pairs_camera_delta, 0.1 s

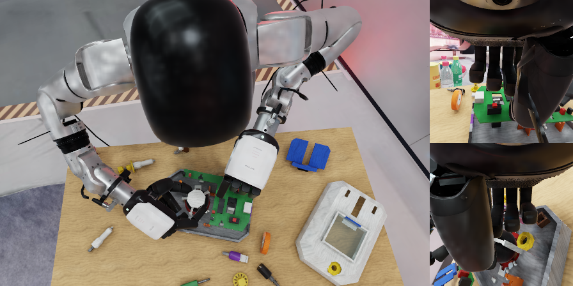R -49 143 657, 71 -25 66, 57 75 -33, 42, tips 6 79 205, -10 175 199, -14 78 131, -32 80 122, -51 87 115. L 30 101 626, -52 30 80, 46 -69 56, 14, tips -58 -101 196, -69 -159 185, -50 -79 119, -66 -79 108, -83 -84 96. Camera 895, 0 -40 -92

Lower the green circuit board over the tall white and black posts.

R: grip=-9 thumb thumb_x=+0 thumb_y=-1 thumb_z=+0 index index_x=+0 index_y=+1 index_z=+0 ring ring_x=+0 ring_y=+0 ring_z=+0 | L: position x=+0 y=+0 z=+0 rotation rx=+0.1 ry=+0.0 rz=+0.0 grip=-14 thumb thumb_x=+0 thumb_y=+1 thumb_z=+0 index index_x=+0 index_y=+1 index_z=+0 little little_x=+0 little_y=+0 little_z=+0
